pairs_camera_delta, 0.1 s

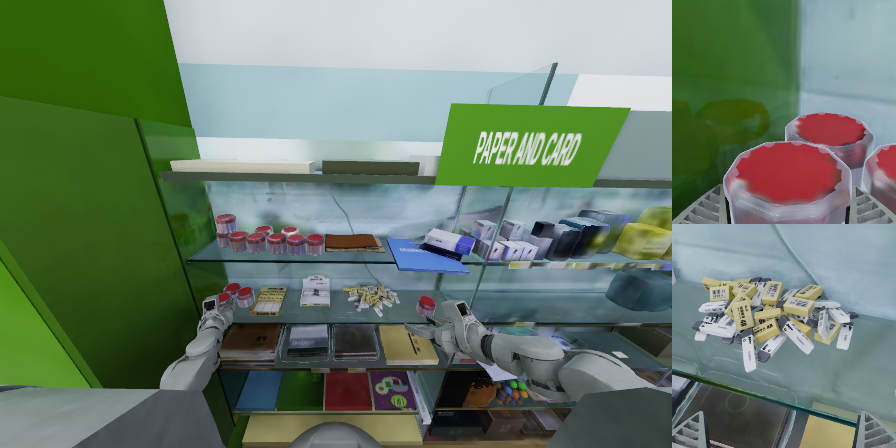R 293 351 665, -29 26 92, 94 -11 33, 87. L -492 343 814, -40 -3 92, 91 -13 40, 69. Base. Camera 675, 2 -93 -36

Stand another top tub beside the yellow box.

R: position x=+0 y=+0 z=+0 rotation rx=+0.0 ry=+0.0 rz=+0.0 grip=+1 | L: position x=-1 y=+2 z=+4 rotation rx=+0.0 ry=+0.0 rz=+0.0 grip=-4 | base forward=+0 left=+0 turn_left=+0.0
